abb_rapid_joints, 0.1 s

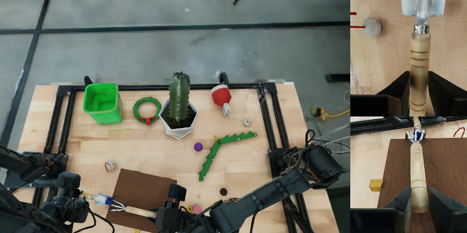R joints 29 115 79 -6 33 27, -164 51 138, 18 81 -55, 97 -23 -3, 17. L joints -50 82 50 -71 -21 -40, -99 303 91, 39 -15 -91, -89 18 -42, 17. Camera -149 -7 843, 40 -2 -91, -3 -100 1
T_ROB_R: MoveAbsJ [28.6,114.5,79.4,-5.8,32.7,27.2], vmax, fine, tool0;
T_ROB_R: g_MoveTo 16.6;
T_ROB_L: MoveAbsJ [-50.0,82.2,50.4,-70.5,-20.9,-40.2], vmax, fine, tool0;
T_ROB_L: g_MoveTo 16.6;

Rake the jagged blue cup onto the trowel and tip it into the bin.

T_ROB_R: MoveAbsJ [28.4,114.8,79.5,-5.2,32.6,26.8], vmax, fine, tool0;
T_ROB_R: g_MoveTo 0.8;
T_ROB_L: g_MoveTo 1.8;
